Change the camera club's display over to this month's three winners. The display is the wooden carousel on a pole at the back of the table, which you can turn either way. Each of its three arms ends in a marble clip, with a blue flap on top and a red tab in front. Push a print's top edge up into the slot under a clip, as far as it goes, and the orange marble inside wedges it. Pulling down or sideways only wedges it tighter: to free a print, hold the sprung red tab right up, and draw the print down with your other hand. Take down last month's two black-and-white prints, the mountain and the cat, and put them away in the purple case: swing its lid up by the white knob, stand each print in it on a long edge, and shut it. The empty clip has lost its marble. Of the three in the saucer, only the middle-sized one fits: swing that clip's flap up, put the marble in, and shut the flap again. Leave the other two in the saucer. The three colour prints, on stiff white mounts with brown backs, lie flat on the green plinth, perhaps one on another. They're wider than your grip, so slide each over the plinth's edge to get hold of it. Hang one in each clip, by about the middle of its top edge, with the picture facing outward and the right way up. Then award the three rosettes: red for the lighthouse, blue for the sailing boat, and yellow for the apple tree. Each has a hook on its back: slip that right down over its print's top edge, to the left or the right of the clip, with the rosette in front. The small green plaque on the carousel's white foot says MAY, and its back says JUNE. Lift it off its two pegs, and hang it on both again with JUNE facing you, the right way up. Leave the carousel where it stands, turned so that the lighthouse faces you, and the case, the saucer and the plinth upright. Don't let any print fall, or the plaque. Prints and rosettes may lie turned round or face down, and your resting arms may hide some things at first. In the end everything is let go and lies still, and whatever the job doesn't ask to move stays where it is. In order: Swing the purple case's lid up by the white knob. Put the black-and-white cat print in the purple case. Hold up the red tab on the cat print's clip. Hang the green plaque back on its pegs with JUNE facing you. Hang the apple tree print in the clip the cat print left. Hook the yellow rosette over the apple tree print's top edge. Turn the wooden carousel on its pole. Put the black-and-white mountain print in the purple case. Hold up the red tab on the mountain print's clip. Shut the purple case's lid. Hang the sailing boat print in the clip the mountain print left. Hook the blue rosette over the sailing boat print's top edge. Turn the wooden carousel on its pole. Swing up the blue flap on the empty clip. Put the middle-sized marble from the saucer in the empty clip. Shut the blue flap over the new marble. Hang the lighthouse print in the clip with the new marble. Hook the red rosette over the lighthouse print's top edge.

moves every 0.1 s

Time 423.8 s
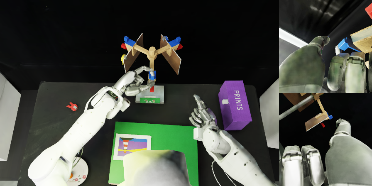C563 R560760369434472570487413453093e620739251 L513727377600505497503495600026e420733288

L499507496
L499506497498500500500
L499504498
L500496498498500501500
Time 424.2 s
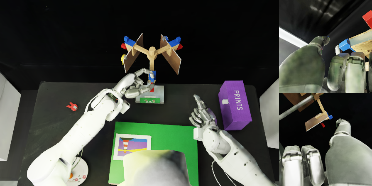C563 R560760369434472570487413453093e620739251 L513728375600505497503498600026e419734287

L500489498497500502500
L499486498497500502500
L499487498496500502500
L499493500
